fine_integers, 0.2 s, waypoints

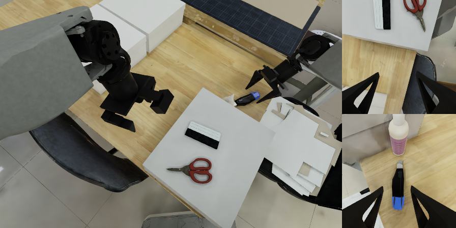R 590 -202 45, -22 54 -81, 93 37 -1, 63. L 471 200 169, -15 -26 -95, -88 48 0, 88. Camera 277 169 578, 42 -10 -90, -8 -99 8
58970,-20218,4545,-14559,-21363,-4516,6265,47066,20029,16917,14568,-24681,2214,8751

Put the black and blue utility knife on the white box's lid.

59282,-20440,4479,-14605,-21368,-4613,6255,46944,19958,16792,14587,-24718,2275,8826
